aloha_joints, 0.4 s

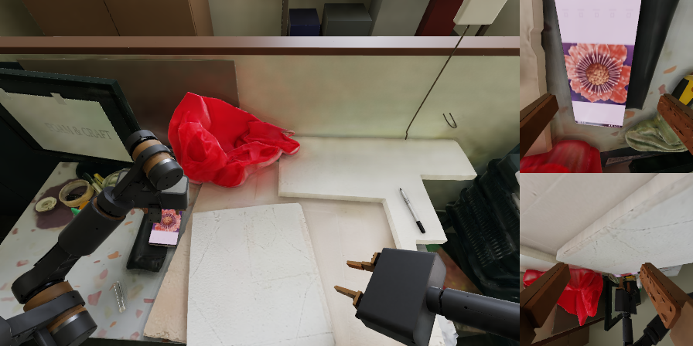R joints 122 -104 57 132 8 -101 -20, 409 -161 128, 40 58 -71, -82 57 1, 50. L joints -147 -97 137 -95 -4 126 131, 589 274 79, 8 23 -97, -6 97 23, 71. Base. Camera 271 -1 646, 61 2 -79, 1 -100 -3
[-2.570, -1.685, 2.387, -1.663, -0.075, 2.198, 2.285, 0.99, 2.133, -1.815, 0.996, 2.312, 0.135, -1.769, -0.345, 0.70, 0.000, 0.000, 0.000]

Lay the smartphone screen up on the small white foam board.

[-2.569, -1.684, 2.385, -1.608, -0.083, 2.158, 2.301, 1.00, 2.133, -1.815, 0.996, 2.312, 0.135, -1.769, -0.345, 0.69, 0.000, 0.000, 0.000]
